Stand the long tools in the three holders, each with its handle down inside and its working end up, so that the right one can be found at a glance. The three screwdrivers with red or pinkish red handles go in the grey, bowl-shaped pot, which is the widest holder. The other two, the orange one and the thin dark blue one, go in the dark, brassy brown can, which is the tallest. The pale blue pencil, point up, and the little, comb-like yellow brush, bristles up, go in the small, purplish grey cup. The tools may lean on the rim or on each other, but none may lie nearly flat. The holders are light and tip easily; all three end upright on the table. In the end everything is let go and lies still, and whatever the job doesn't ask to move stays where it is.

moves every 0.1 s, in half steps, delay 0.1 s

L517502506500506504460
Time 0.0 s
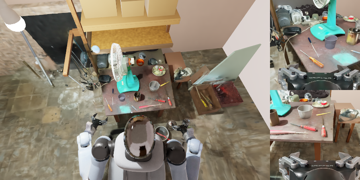C560 R586808352482558579598503520104e566766206 L425802363525554580595502469104e423769218

L531504513499512506460
L556510523498534516460e387480535
L571516525495552529460e338470566
L585530528491560533460
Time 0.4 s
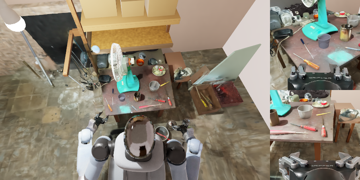C560 R586808352482558579598503520104e566766206 L434805366534560572585513449051e407767227

L594530537493562531470
L603532544493562531485
L605536548491562533495
L607536550491564531500e405458744
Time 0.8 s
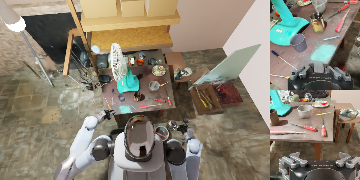C560 R586808352482558579598503520104e566766206 L457813375547575546544525414021e378763265

L602534552493562531500e461480741
L592532553493562533500
L594528557493566535500e559530719
L588520562493568535500e579518711
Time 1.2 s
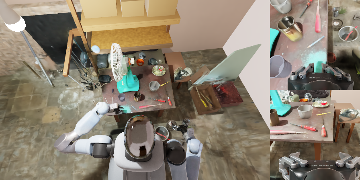C560 R586808352482558579598503520104e566766206 L471820382544587523503524403021e377762302

L578514559493566533500
L555510549495562531500
L542510540493560529500
L529508533493556527500e576440619
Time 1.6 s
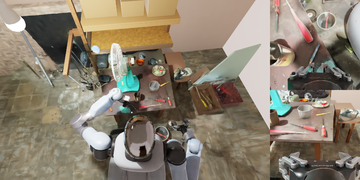C560 R586808352482558579598503520104e566766206 L484822390529596499452513413021e393760336

L523506528495552527500e565406612
L504508524498536522500
L500508516499522514500
L497506506499510506500e512472521
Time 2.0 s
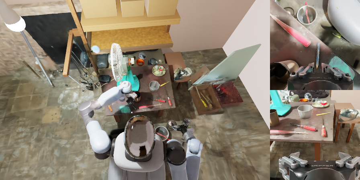C560 R586808352482558579598503520104e566766206 L487824395514599490429503430021e404750352

Le503480512
L496500504
hold
hold
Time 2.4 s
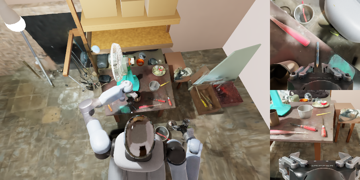C560 R586808352482558579598503520104e566766206 L487824395513599490428502431021e405748354

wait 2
L500514500
L502528498
L501540494
L503544494e505482512
L503534494e504468516
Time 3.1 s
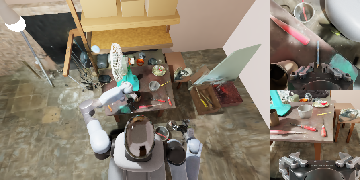C560 R586808352482558579598503520104e566766206 L488831394514598489428502431021e405747354

L494520501
L496510502
L500506500
L502506500498500500494e503468514
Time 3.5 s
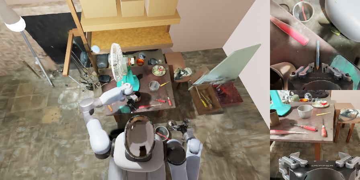C560 R586808352482558579598503520104e566766206 L487833395514598489428502431021e406743356

L502506498498500500494e506462516
L494504503502502504489
L496504500500500502491
L500502498500500502493
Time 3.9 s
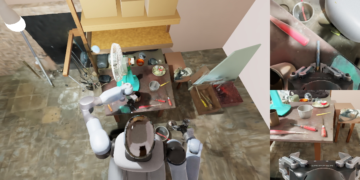C560 R586808352482558579598503520104e566766206 L487834395513599489428502431009e406740357

L500502500500500500495
L502502500500500500495
L502502498500500500495
L500502498500500500495
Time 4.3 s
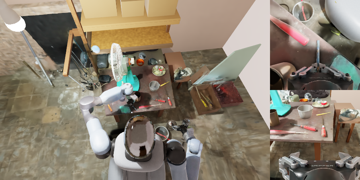C560 R586808352482558579598503520104e566766206 L487834395513599489428502431007e406739357

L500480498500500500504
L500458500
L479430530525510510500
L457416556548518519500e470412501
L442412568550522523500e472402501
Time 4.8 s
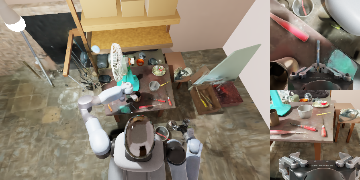C560 R586808352482558579598503520104e566766206 L481821402503600509422508438007e402730357

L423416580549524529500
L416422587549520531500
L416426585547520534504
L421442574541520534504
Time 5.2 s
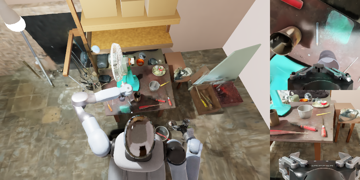C560 R586808352482558579598503520104e566766206 L465807419486590541413508452000e398718356

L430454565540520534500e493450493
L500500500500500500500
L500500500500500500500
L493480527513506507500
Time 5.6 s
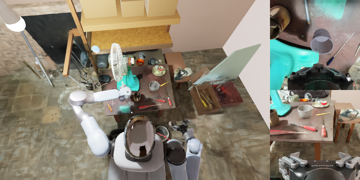C560 R586808352482558579598503520104e566766206 L459803426480582554409505459000e397712355

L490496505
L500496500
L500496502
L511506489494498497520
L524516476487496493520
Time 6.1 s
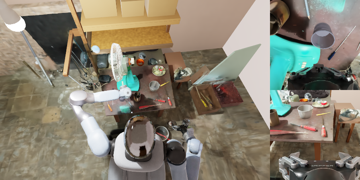C560 R586808352482558579598503520104e566766206 L458803425479582553409504459004e399712356

L554544453466492481516
L574568433447486471505e530526519
L569566445445484471500e534530521
L558562456447486473500
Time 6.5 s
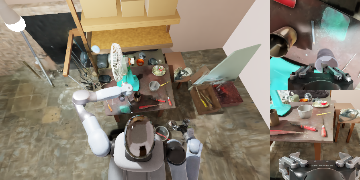C560 R586808352482558579598503520104e566766206 L471815412491597521413503451020e402717359

L534550477464490481500
L514536495479492488500
L506516499489496495500e511502505
L502504504e506492503
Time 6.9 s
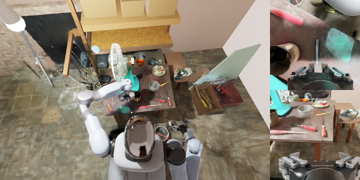C560 R586808352482558579598503520104e566766206 L476824408501600502416502445020e406722361

hold
hold
hold
L504514500
L506528499500502498500
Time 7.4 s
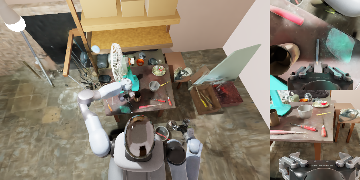C560 R586808352482558579598503520104e566766206 L477825409501600502416502446020e407722361

L502542496
L498546496
L498536496
L498526496e509498505
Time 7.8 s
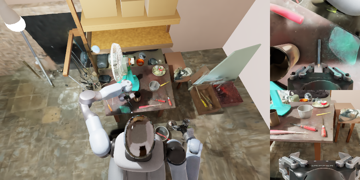C560 R586808352482558579598503520104e566766206 L477832409502600502416502446020e409724362

L500516498e509492505
L498508500
L498504500500500500494
L498504500500500500494
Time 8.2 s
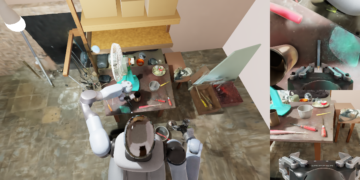C560 R586808352482558579598503520104e566766206 L477833409502600502416502446017e409724362

L498504498500500500490
L498504498500500500491
L498504498500500502493
L498504498500500502495
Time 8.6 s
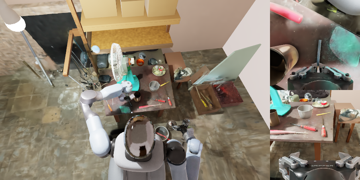C560 R586808352482558579598503520104e566766206 L477834409502600502416502446006e409724362

L498502496498500500495
L498502498498500500495
L498502498500500500495
L498502498500500500504
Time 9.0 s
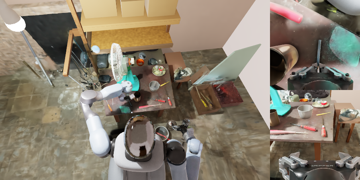C560 R586808352482558579598503520104e566766206 L477834409501600502416502446006e409724362

hold
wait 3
L500482498
L500460498500502502500
L504436516525512508500
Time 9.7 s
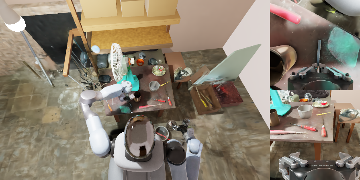C560 R586808352482558579598503520104e566766206 L475830409499600504415501448006e408721361

L509424531548522513500
L503422532554530517500
L490420539556530519500
L465414552556528519500
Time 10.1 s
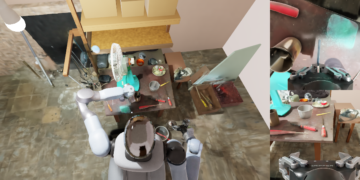C560 R586808352482558579598503520104e566766206 L472814418490589544406506467006e403712359

L451412559556530519500
L439426558552526517500
L440444546548524517500
L455474529531514513500
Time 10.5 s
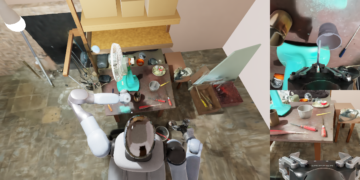C560 R586808352482558579598503520104e566766206 L461801429490568573401502485006e397706355

L473498511517508506500e477516486
L493496511510506501500e483518490
hold
L508490503
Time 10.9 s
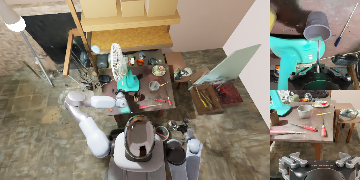C560 R586808352482558579598503520104e566766206 L457802430491562578401500488006e393707352

L506490503
L507490505
L507492505
L504494504
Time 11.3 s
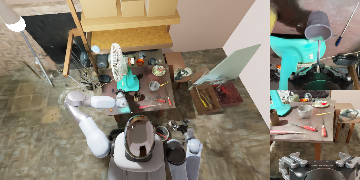C560 R586808352482558579598503520104e566766206 L457802430491562578401501489006e393707352

L502496502
hold
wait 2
L501516494500496496500
L503532486499494490500
